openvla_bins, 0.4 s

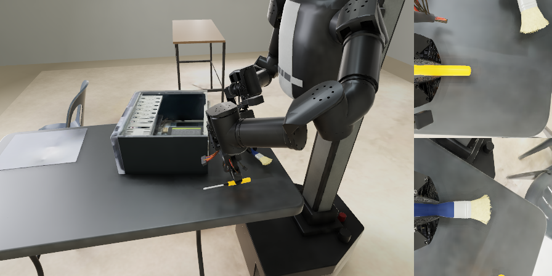R 186 48 1132, 30 95 14, -81 32 -48, 20. L 106 152 977, 25 77 58, 28 52 -81, 15. Camera 709, 0 -84 -55

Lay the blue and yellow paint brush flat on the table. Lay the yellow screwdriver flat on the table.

130 137 117 127 122 125 0 117 136 121 129 135 132 0
